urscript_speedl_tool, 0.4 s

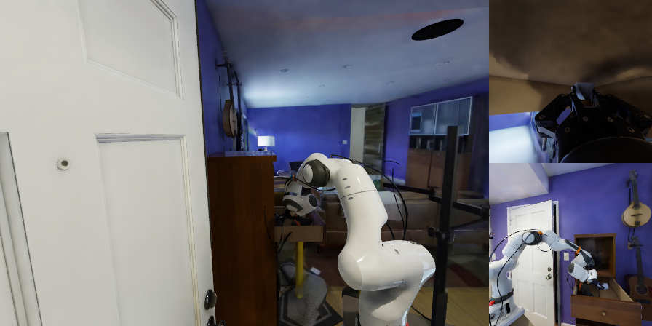R 221 566 1257, -40 60 69, -87 -1 -49, 34. Camera 108, 0 14 99, 100 4 0

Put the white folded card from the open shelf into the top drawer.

speedl(in_tool([0.003, 0.000, 0.001, 0.00, -0.01, 0.00]), a=5)
rq_move(255)
